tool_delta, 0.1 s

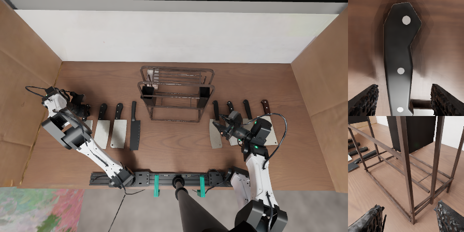R 219 700 269, -73 26 64, 66 2 75, 45. L -516 868 363, 3 99 15, 100 -3 0, 52. Camera 895, 1 93 38, 100 -1 0

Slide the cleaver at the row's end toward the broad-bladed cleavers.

R500500500500500500501 L508497459502502501501
